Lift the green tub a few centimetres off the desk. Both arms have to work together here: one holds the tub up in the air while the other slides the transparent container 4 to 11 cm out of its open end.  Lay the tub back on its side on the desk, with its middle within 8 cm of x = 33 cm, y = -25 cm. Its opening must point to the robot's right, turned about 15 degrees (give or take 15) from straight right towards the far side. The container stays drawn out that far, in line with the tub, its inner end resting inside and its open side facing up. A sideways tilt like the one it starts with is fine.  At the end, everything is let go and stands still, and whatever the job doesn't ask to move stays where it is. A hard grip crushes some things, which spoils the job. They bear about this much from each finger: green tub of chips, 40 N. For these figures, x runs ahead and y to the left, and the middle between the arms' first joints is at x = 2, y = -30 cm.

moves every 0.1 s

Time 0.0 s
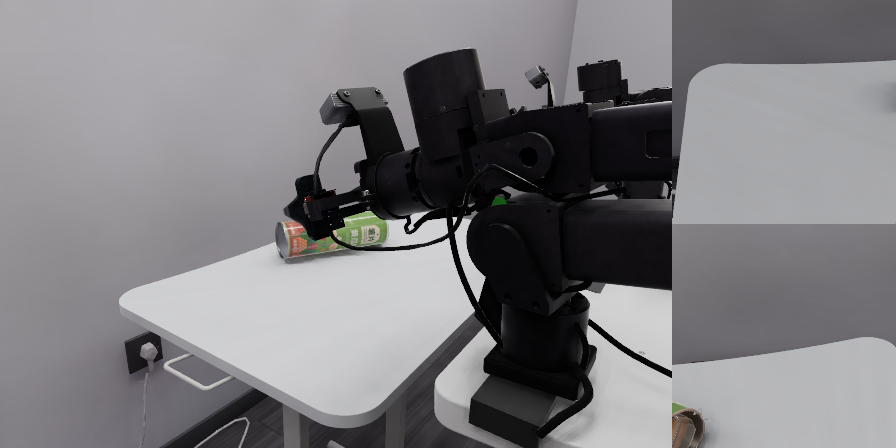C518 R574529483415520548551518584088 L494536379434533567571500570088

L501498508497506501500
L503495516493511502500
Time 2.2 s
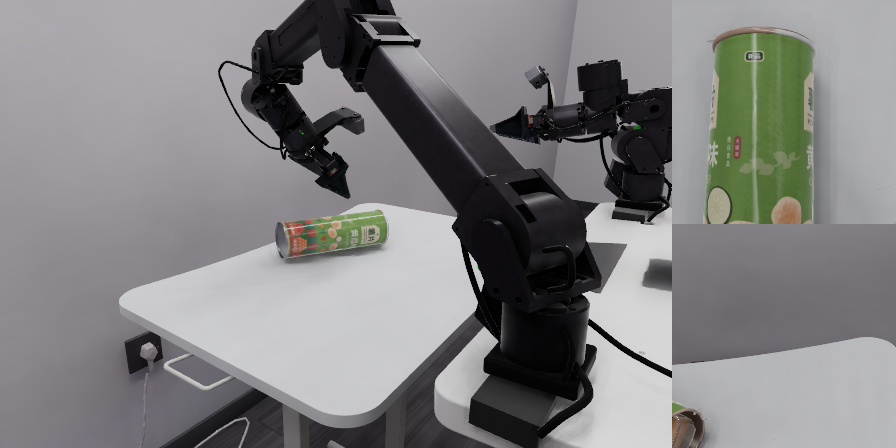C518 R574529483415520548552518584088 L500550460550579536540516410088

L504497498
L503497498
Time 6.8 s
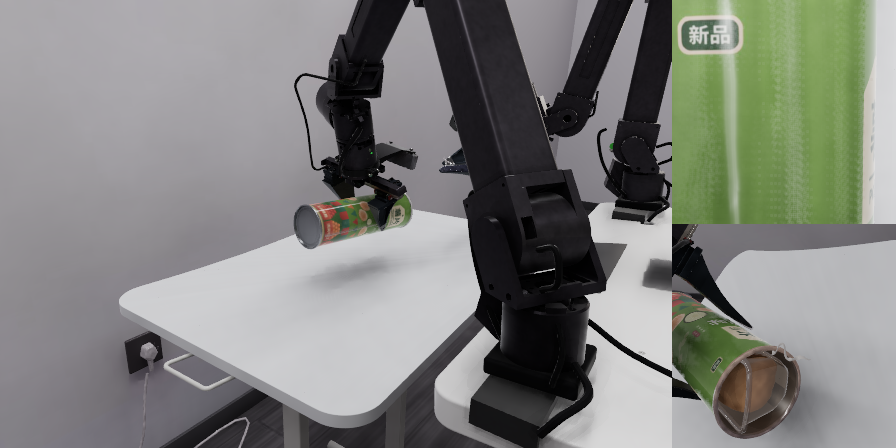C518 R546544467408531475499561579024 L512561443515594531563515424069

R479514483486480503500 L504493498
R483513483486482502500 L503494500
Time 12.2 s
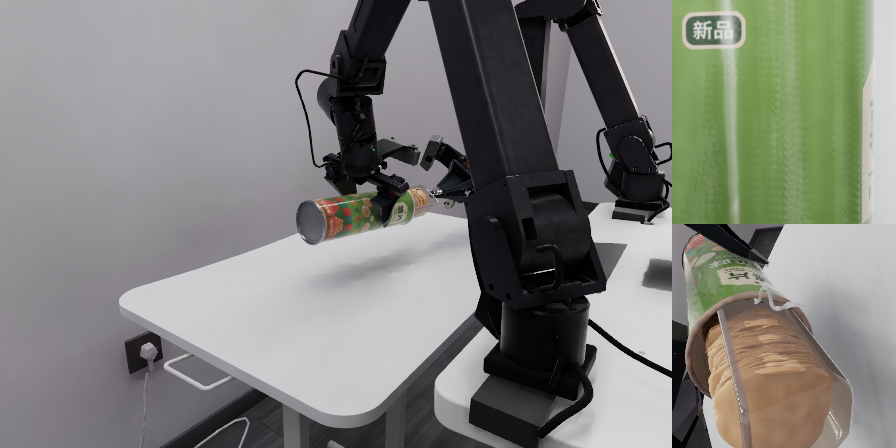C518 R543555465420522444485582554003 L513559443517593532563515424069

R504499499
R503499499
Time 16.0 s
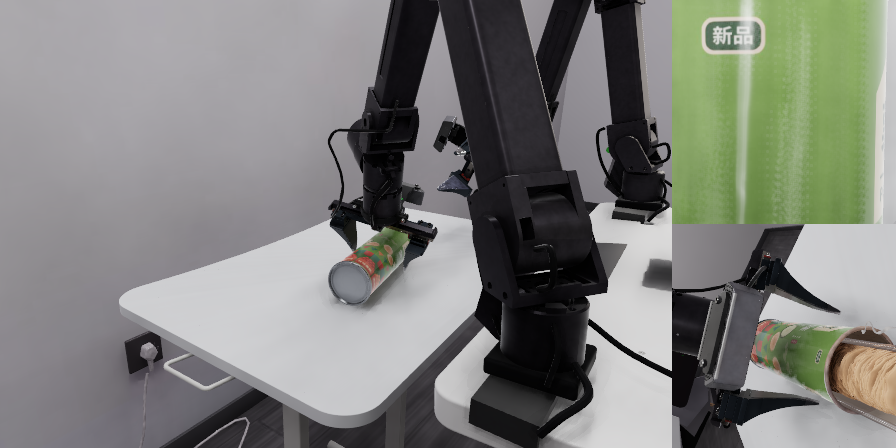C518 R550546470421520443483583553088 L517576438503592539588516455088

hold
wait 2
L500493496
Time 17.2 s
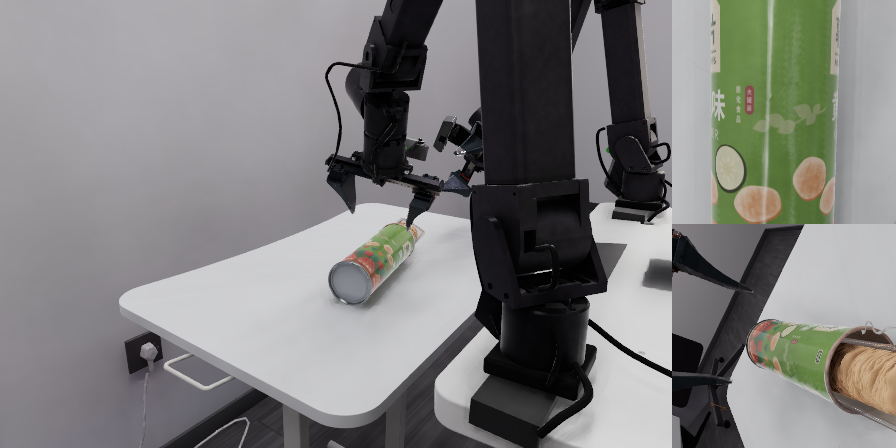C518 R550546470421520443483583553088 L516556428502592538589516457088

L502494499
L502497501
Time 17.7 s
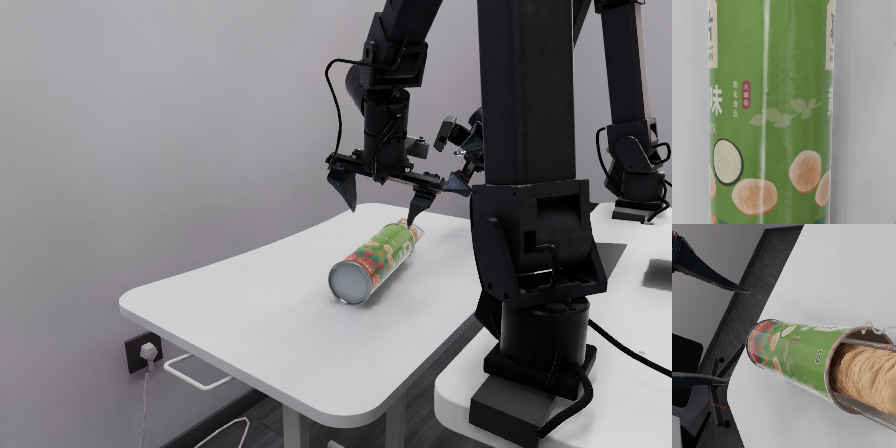C518 R550546470421520443483583553088 L516555428502592538589516457088

L501497502
L501498501
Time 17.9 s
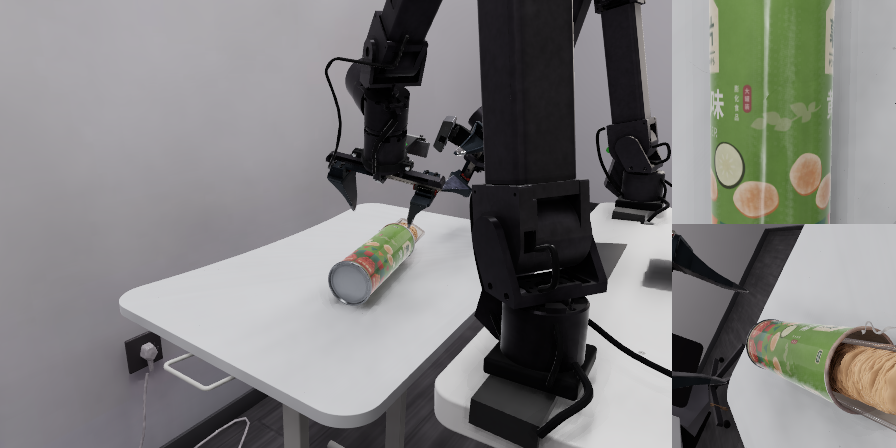C518 R550546470421520443483583553088 L516555428503592539588516456088

hold
hold
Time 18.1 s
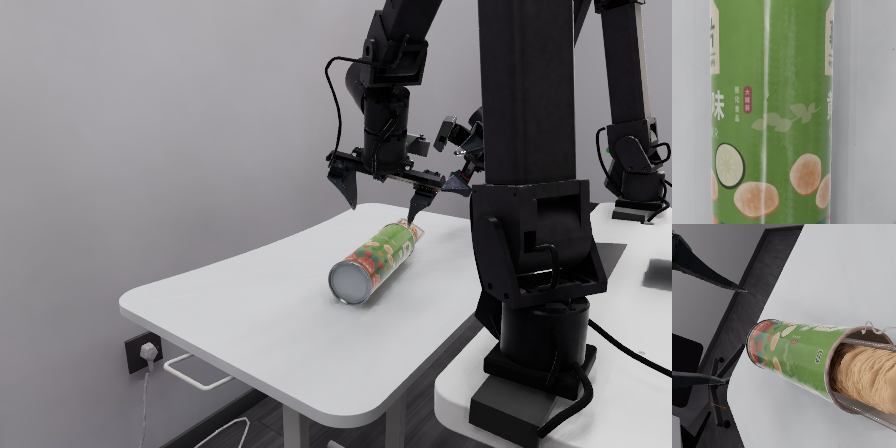C518 R550546470421520443483583553088 L517554428503592539588516456088

hold
hold
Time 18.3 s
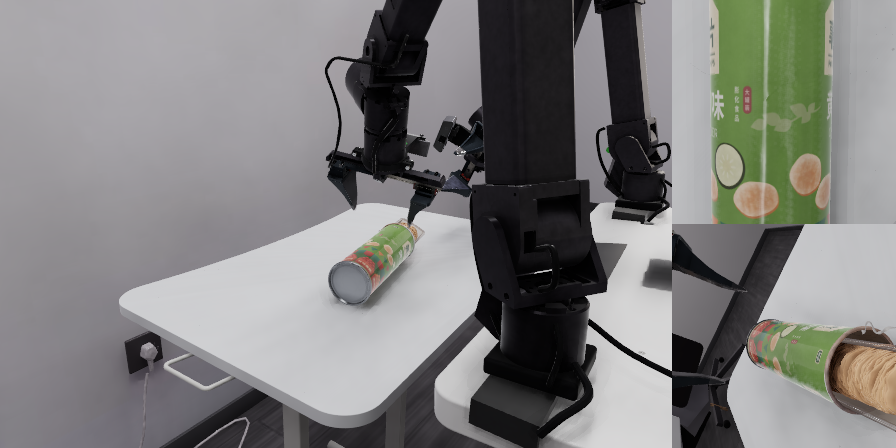C518 R550546470421520443483583553088 L517554428503592539588516456088

hold
hold
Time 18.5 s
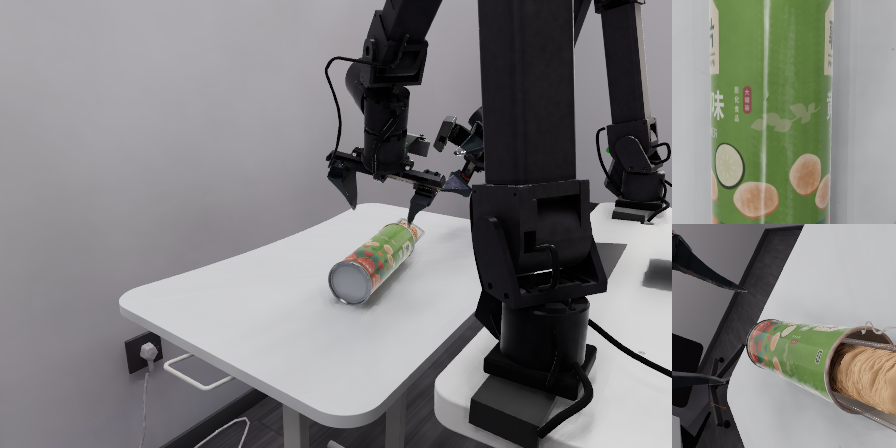C518 R550546470421520443483583553088 L517554428503592539588516456088

hold
hold
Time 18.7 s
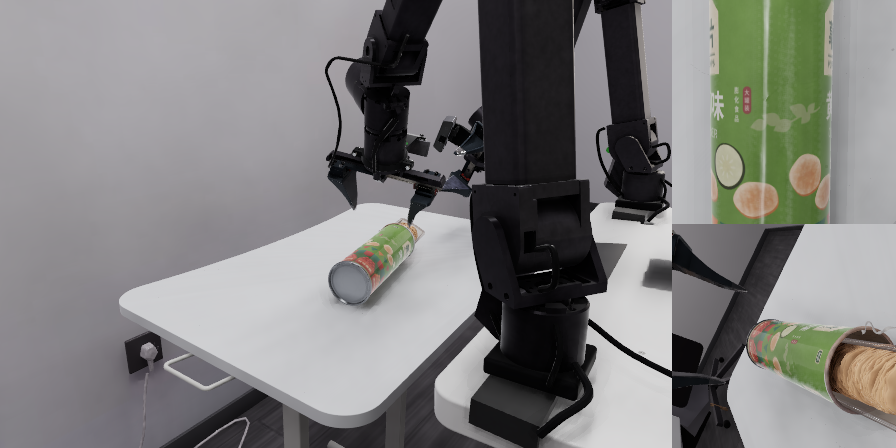C518 R550546470421520443483583553088 L517554428503592539588516456088

hold
hold
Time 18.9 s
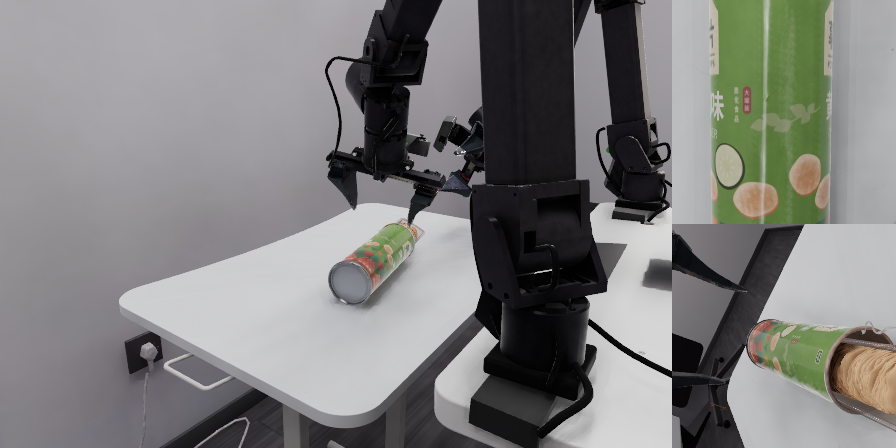C518 R550546470421520443483583553088 L517554428503592539588516456088

hold
hold
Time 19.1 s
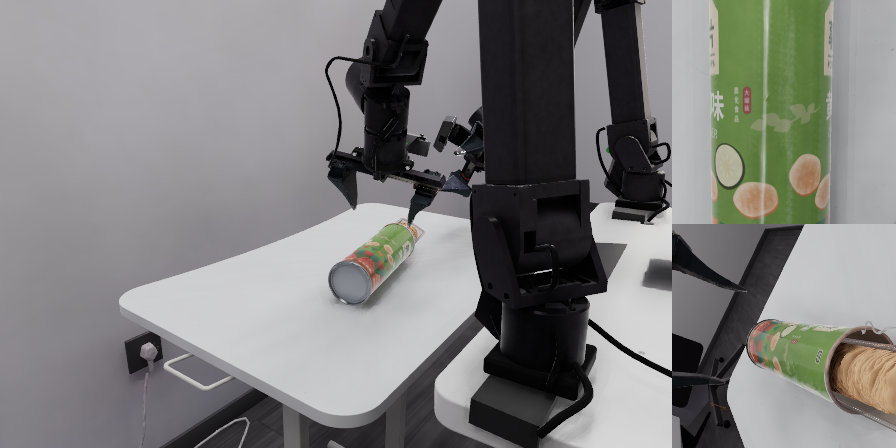C518 R550546470421520443483583553088 L517554428503592539588516456088

done
